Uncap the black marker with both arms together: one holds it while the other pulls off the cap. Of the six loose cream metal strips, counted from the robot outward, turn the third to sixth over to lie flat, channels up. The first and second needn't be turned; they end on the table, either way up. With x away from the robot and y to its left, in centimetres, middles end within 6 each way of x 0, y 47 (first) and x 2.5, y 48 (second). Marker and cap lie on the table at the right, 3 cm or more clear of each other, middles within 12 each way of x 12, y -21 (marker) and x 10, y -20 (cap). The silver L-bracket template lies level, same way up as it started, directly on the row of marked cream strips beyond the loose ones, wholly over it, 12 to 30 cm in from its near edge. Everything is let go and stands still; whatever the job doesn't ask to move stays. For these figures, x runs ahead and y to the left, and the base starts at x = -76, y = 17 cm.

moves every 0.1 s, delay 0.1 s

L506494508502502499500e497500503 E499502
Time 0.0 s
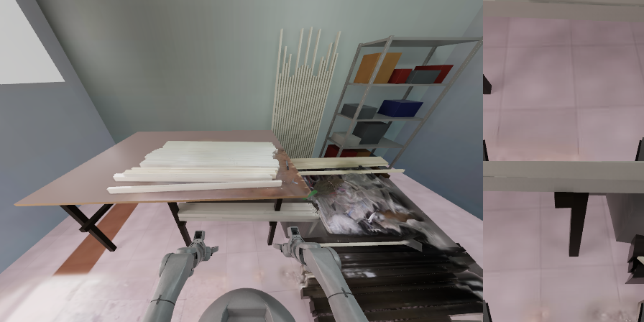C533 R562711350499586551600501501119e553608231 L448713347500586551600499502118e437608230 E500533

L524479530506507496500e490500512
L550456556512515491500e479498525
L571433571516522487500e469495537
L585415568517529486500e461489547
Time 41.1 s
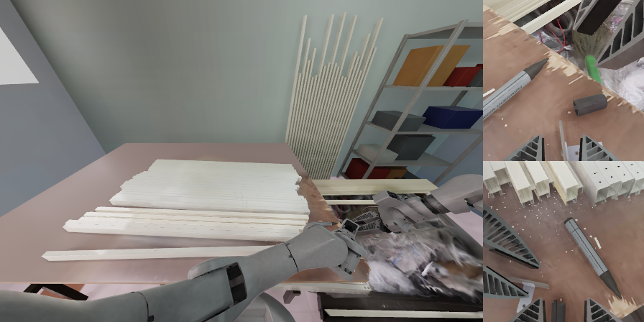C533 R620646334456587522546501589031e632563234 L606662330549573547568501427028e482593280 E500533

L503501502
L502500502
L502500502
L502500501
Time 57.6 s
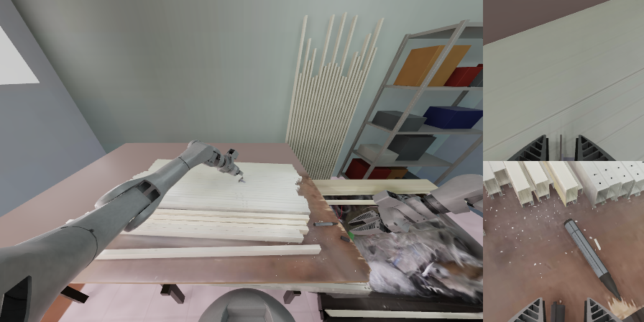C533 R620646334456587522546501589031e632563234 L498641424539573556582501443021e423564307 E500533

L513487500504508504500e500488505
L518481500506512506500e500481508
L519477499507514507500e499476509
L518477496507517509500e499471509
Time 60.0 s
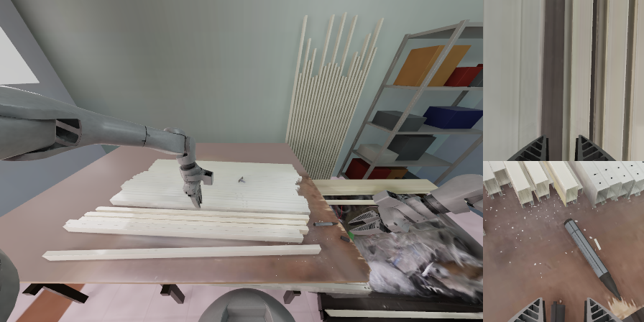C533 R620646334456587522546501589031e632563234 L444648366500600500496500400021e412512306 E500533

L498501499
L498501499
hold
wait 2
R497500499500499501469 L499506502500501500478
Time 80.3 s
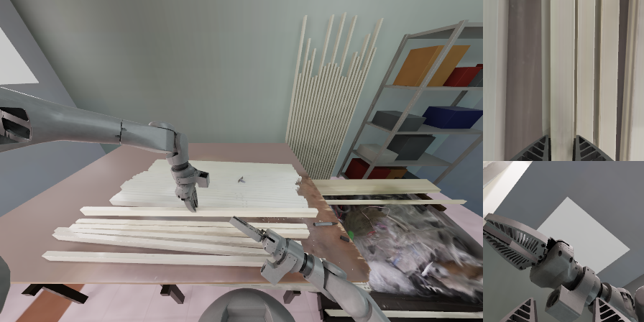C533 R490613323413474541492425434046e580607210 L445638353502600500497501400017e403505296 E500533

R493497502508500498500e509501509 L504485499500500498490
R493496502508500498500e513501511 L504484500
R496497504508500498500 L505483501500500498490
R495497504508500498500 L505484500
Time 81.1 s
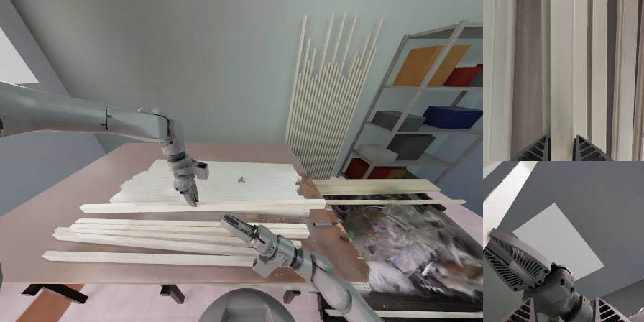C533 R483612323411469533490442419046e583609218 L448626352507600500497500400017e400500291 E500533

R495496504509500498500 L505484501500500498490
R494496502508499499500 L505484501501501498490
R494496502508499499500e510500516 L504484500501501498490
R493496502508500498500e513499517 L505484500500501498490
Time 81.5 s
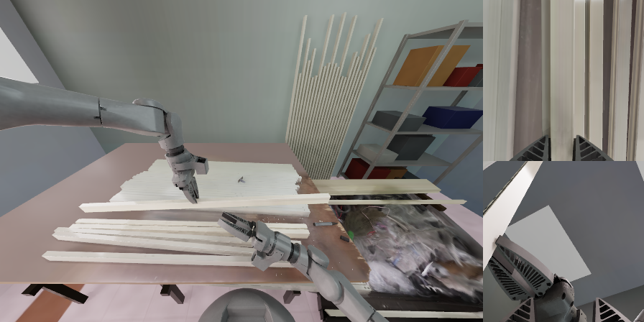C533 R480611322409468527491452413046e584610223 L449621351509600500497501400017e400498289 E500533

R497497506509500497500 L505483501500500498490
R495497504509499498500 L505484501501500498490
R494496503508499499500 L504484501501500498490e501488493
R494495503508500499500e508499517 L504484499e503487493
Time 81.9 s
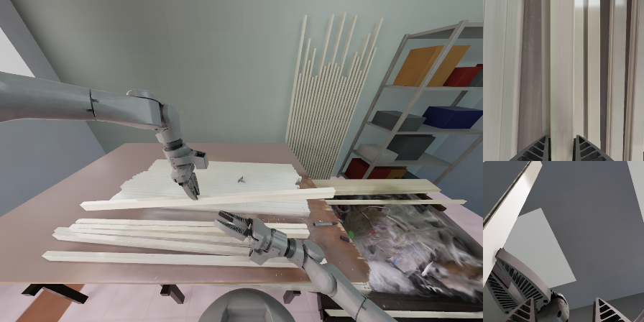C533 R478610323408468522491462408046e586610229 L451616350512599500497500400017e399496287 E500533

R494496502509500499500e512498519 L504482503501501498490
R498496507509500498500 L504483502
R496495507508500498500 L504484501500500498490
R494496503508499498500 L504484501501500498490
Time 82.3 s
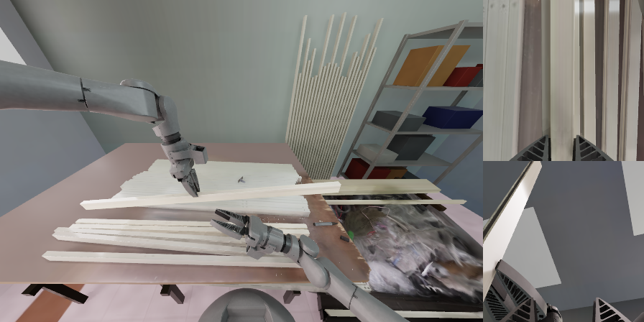C533 R474609323407468517491475404046e587610236 L453609351514599500497501400017e400492284 E500533

R494496501508499499500e504499519 L504485500e502489493
R494496502509499500500e506498521 L505484499500501498490e504487493
R498495507509500499500 L505483502
R497494507509499499500 L504483502501501498490
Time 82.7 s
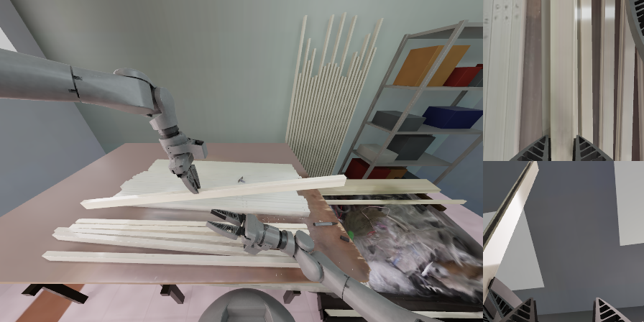C533 R472608323406468512493485401046e587610241 L454604351516599500497501400017e400490283 E500533

R494496502508499499500 L504485500
R491494503507499499500e503497518 L505484498501500498490
R489494502506499499500e506496520 L505485496e502488491
R492492509506500499500 L504485494500500498490e503487490
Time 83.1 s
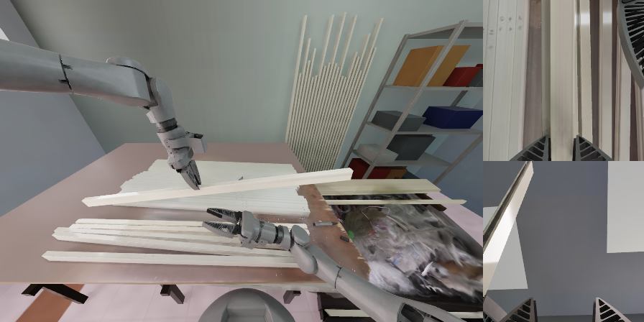C533 R467607323405469505496495400046e586610247 L456598349519598500497500400017e400487280 E500533

R491492507506500500500 L504484497
R489493504506500500500 L505485497
R491494508503500500500e501496517 L504490491
R493496513e503495520 L504491488
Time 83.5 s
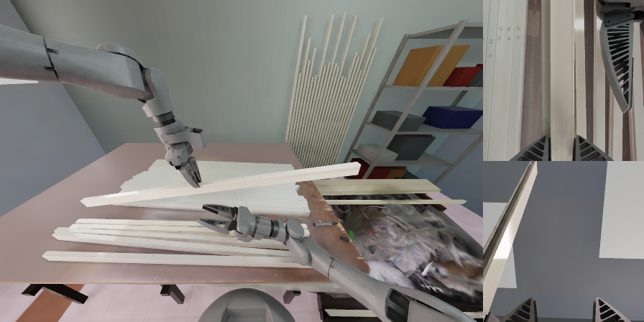C533 R462606324405469502497500400046e585609253 L458594346519598500496501400017e400484277 E500533

R497495520 L504492487500500499490
R496494518 L504493488e500491488
R495494515 L503493489e502489488
R497497509 L502493496
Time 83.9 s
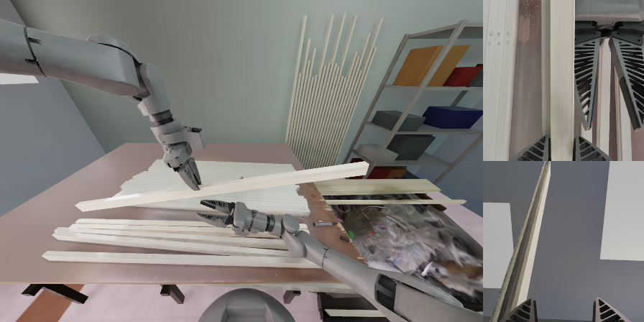C533 R461605329405469503496502400046e585608258 L459592341520598500496500400017e400482274 E500533

R498496507e505495511 L502496495
R498495506e507494512 L502498492
R501492512 L501498492
R500494509 L501498493
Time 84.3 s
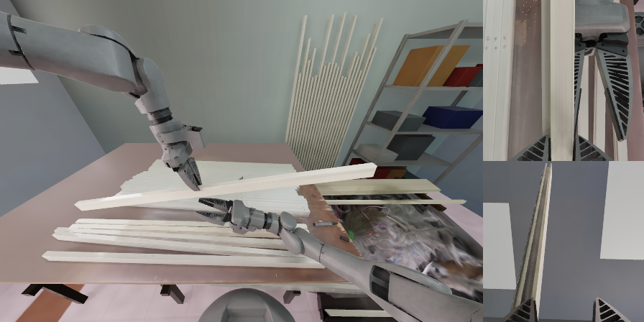C533 R459604331405469502497502400046e585607262 L460591339520598500495501400017e400480271 E500533

R500495507 L501498493e502492492
R499496507 L500498494e503492492
R499495507e504496508 L501496496
R499495506e505495509 L502497496
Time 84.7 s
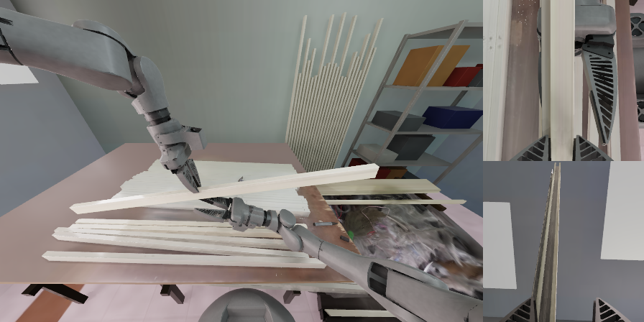C533 R458603332405469502497501400046e585607263 L461590336520598500496501400017e400479269 E500533

R502494508 L501498495
R502495507 L500499496
R501497506 L500499497
R501498505 Le503494496
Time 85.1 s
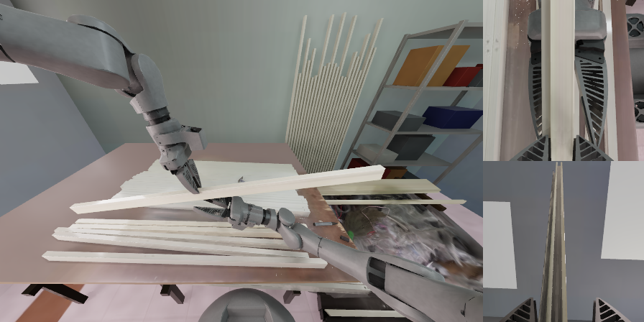C533 R458602333405469503497502400046e586606265 L461590335520598500495501400017e400478268 E500533

R501496503 Le504494496
R501495502e507495506 L500498502
R501494503e508495506
R503492506
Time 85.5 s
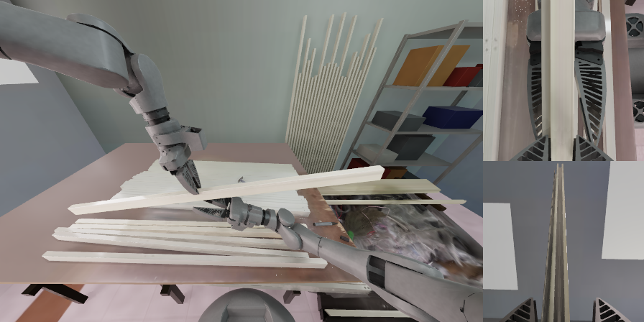C533 R458602333405470502497501400046e587605266 L461590334520598500496501400017e401477268 E500533

R502492504
R501493503
R501494503
R502495504
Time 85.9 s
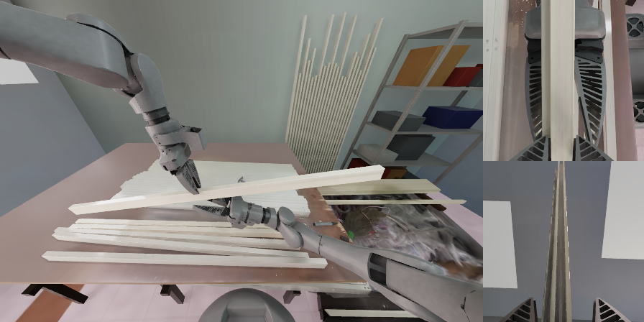C533 R458601333405469502497501400046e588604267 L461590334520598500496501400017e401477267 E500533

R502495504 Le504494497
R502495504e506495505 Le505494497
R501494504e506495505
R502492504
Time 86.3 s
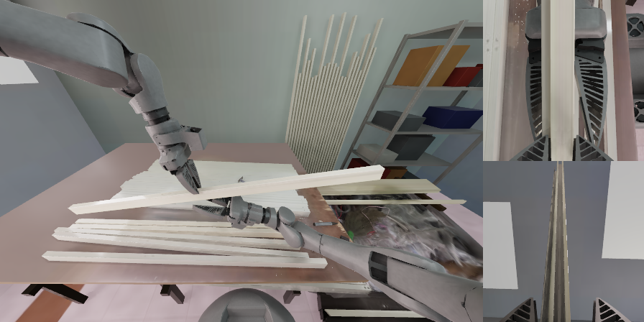C533 R458600333405470502497501400046e589604268 L461589335520598500496501400017e402476267 E500533

R502493504
R502496503
R502497503
R501497503
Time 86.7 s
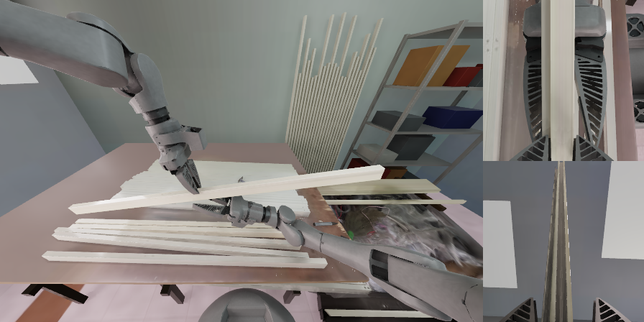C533 R458599333405470502497502400046e590603269 L461590334520598500496501400017e402476267 E500533

R501497503
R501498502
R501498501
hold
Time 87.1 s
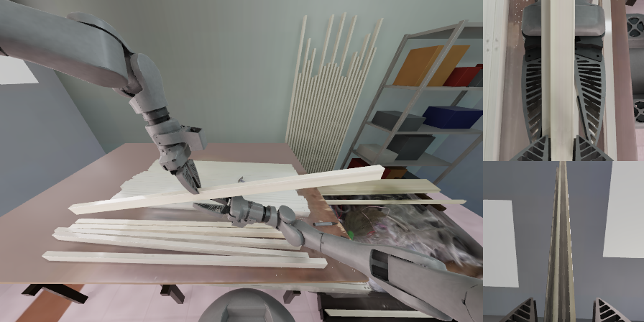C533 R458599334405469503496501400046e590603269 L461590334520598500496501400017e402476267 E500533

hold
hold
hold
R500500500500500500460
R500500500500500500460
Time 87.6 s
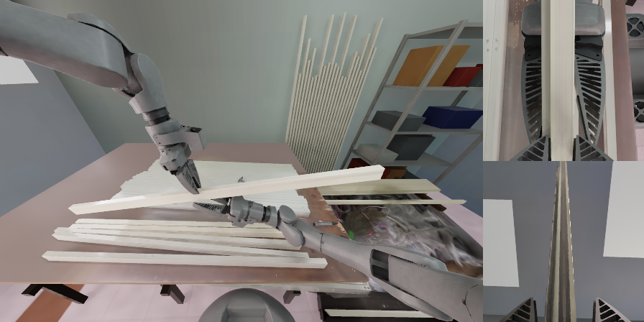C533 R458599334405469503496501400025e590603269 L461590334520598500496501400017e402476267 E500533

R500500500500500500476
R500500500500500500480
R500500500500500500481
R500500500500500500481
L500500500500500500525
L500500500500500500525
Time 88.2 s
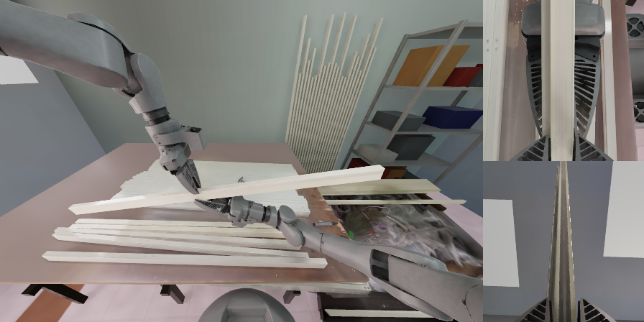C533 R458599334405469503496501400020e590603269 L461590334520598500496501400020e402476267 E500533

L500500499500500500522
hold
hold
hold
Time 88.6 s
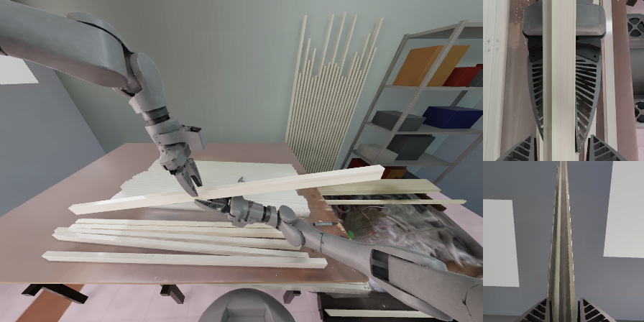C533 R458599335405469505496499400020e591603267 L461589334520598500496501400040e402476267 E500533

hold
R500505499492502501490
R500510499484504501490
R498513495480504501490
R498514495480503502490
R497513496481503502490
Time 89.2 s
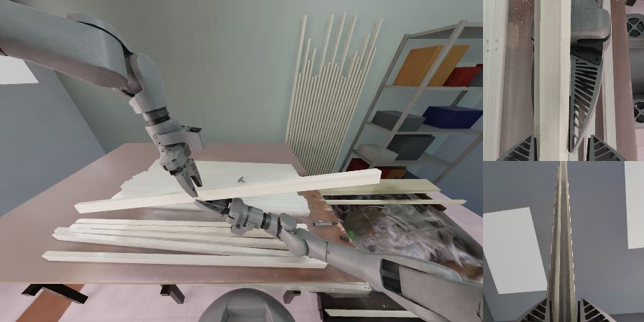C533 R458603335407470519490473404020e594604261 L461589334520598500496501400040e402476267 E500533

R496513497481503502490
R496511498480503503490
R495512498480503503490
R494511499481503503490
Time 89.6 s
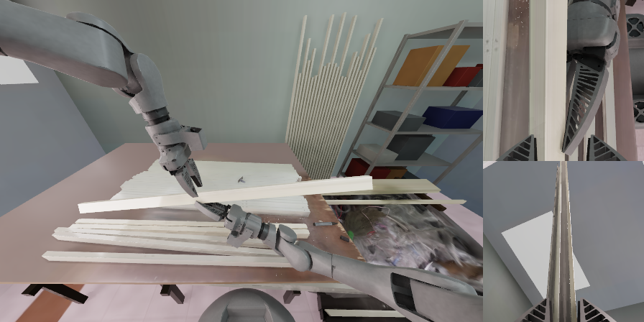C533 R457607337409473530487450415020e596604257 L461589334520598500496501400040e402476267 E500533

R494511500481503503490
R494510501481502503490 L497503502e504496500
R493509500481502503490 L494507503500500501500e505496501
R492509501481502504490 L495506506
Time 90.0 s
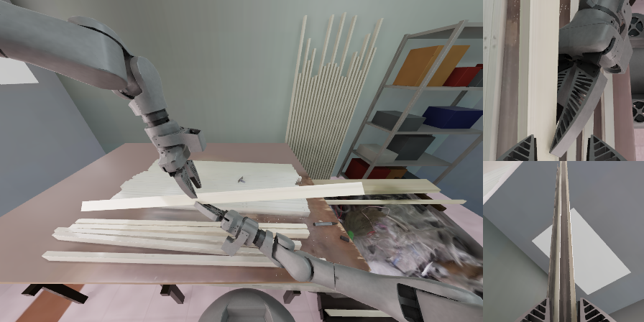C533 R455612339412480543485425435020e596605253 L460592334520598500497500400040e403475267 E500533

R492508502481502504490 L494507505501500502500
R492506504481502504490 L493508506
R492505505481502504490 L491508506501501503500
R491505506481501504490 L491509506500501503483
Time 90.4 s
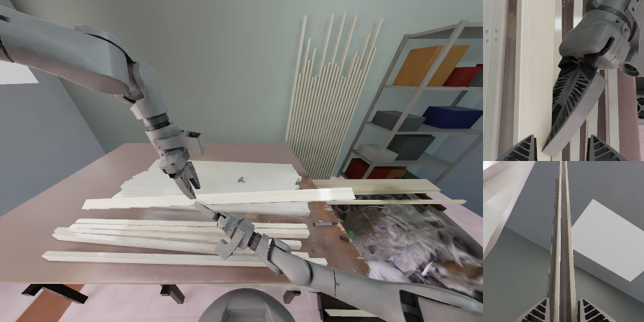C533 R453616342414489550487411457020e595606251 L458594336518598500497501400040e403475269 E500533

R491504506482501505490 L492509506500500502483
R491504506483501505490e491505497 L492509506501500502491
R490505506482501504490 L492508506
R492501501489500503490 L495505504
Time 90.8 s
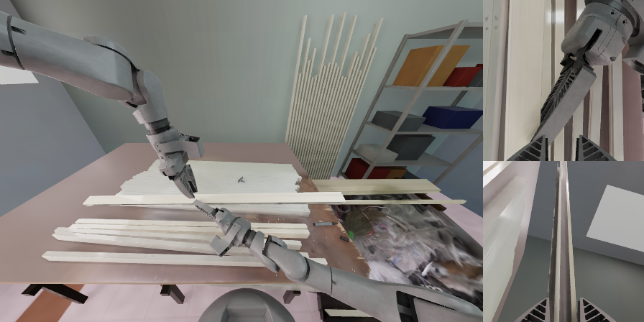C533 R450620347416499554491402484020e592607251 L455598337515599500498501400022e404476271 E500533

R493499502489500503490 L496505504500501501500
R493503506484501504490 L494507506
R493500503490500503490 L495505504501501502500
R493500503490500503490 L495505504
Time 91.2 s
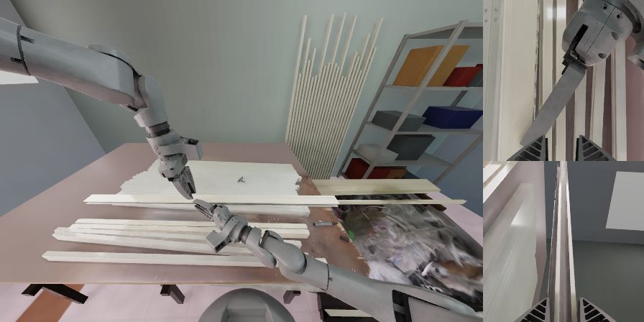C533 R448622349417505555494400500020e589608252 L453600338514599500497501400022e404476272 E500533

R493503507485500503490 L493506505500501502500
R494498505490500502490 L494505504
R493497505490500503490 L495505503
R492501509485500504490 L494507504501501502500
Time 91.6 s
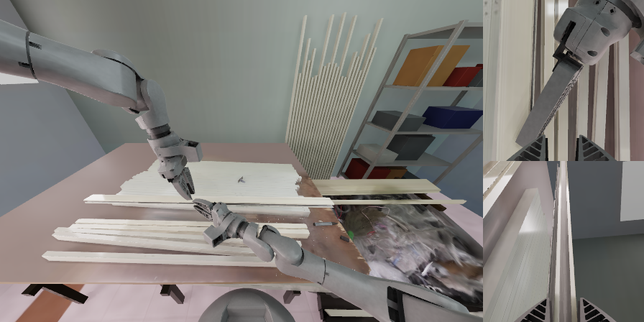C533 R447625351417513554497402519020e587609253 L451602339513599500497500400022e405477273 E500533

R494499507490500502490 L495505504
R494500506490500502490 L494506504
R493502509485500503490 L493507504500500502500
R495499508490500502490 L495505504
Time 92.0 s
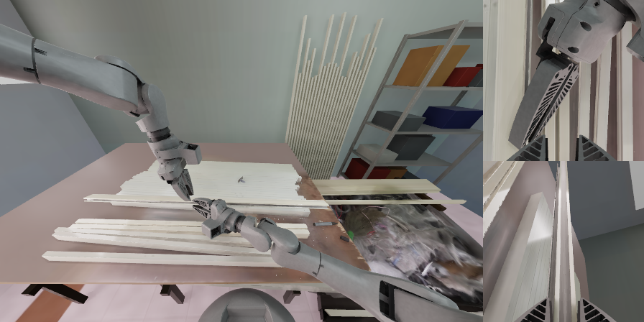C533 R445628354416521551501408539020e583609256 L449604340511599500497500400022e405477274 E500533

R495500508490500502490 L495505505501501502500
R494504510485500502490 L493506506
R496501509490501502490 L494505505
R495500508490501502490 L495505505500500502500
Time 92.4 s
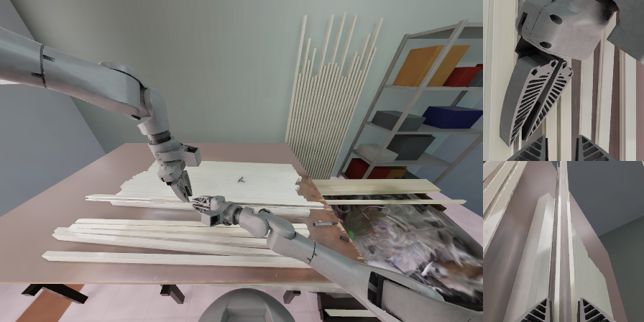C533 R443630357416527547503416554020e579609260 L447606341510600500497500400022e405478276 E500533

R494505508484500502490 L494507506
R496500508490500501490 L495505505e497506504
R495500508490500501490 L494505505501501502500e496506503
R494505508484500502490 L493507504
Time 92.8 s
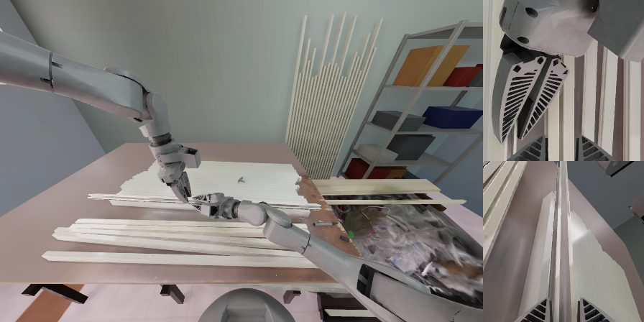C533 R442633359416535541504428569020e575609264 L445609342508600500498501400022e405479278 E500533

R494505511481500502490 L493508504500501502500
R493504511481500502490 L493508505
R494504510482500501490 L492508506501501502500
R494505509482500501490 L492508506501500502500
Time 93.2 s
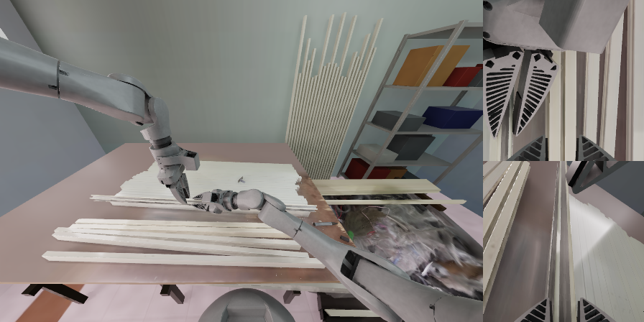C533 R440638363415545528505454588020e567607272 L443612343506600500498500400022e405481280 E500533

R495506508482501502490 L492509506500500502500
R495506508482501502490 L491509506500501503500
R495507505481500502490 L491509506500501503500
R496506506481500502490 L492509505
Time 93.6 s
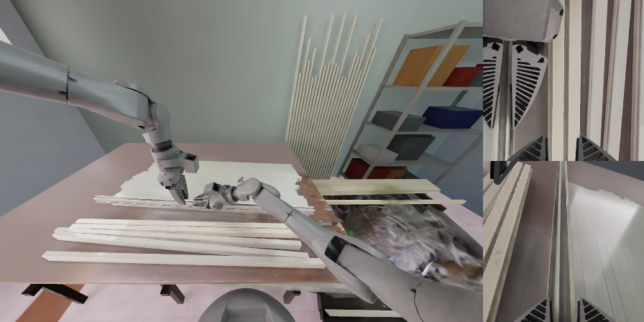C533 R439642364414549517507477597020e560603278 L440615345503600500498500400022e406482282 E500533

R497507506481500501490 L492509506501501502500
R497507505481500501490 L493508506
R497507504490500501490 L492509504
R497509503 L493510503
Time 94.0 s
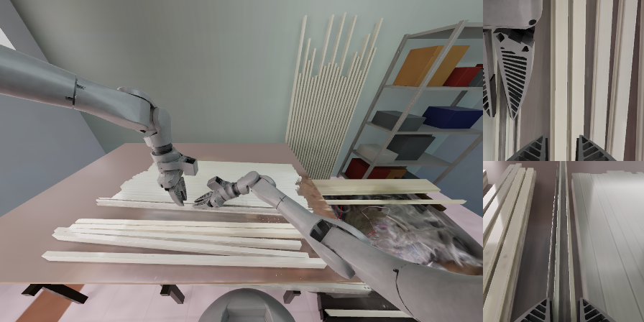C533 R439646366414551506507501600020e553598285 L437619346501600500498500400022e406484284 E500533

R497511500 L494510503
R498511500 L494509503e493510502
R498511500 L493510502e492511502
R498512500 L493512500
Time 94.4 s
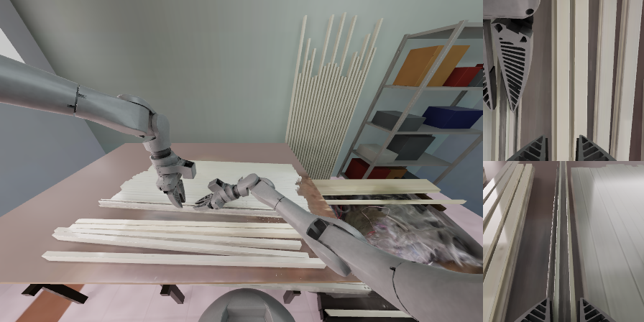C533 R438652366414550506507501600020e551598285 L434623346501600500498500400022e404487284 E500533

R498512500 L492512500
R498509500 L492512502
R499506501 L492512503
R499505501 L492513502
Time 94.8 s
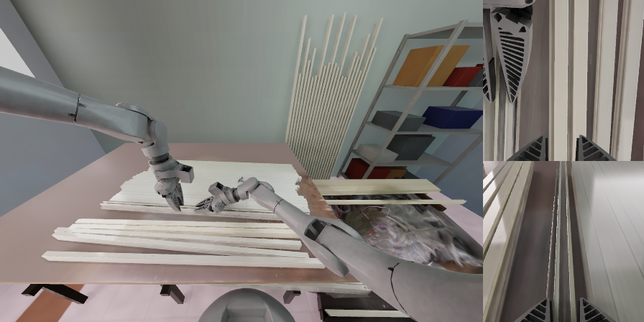C533 R438656366414550506507501600020e550597285 L431628346501600500498500400022e402490285 E500533

R498503501 L492513502e492513502
R498500500 L492513502e491514501
R498499501 L492512500
R499499501501499500514 L493511501
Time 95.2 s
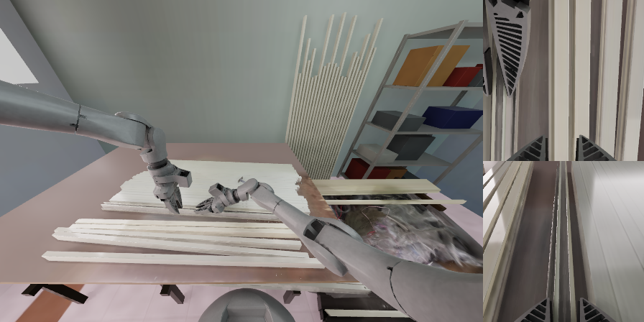C533 R438657366414550506507501600020e550597286 L428633346501600500498500400022e400494286 E500533

R499499501501499500508 L495512502
R501493500501499500507 L496510502
R505490499 L497508501
R508489499 L498506502
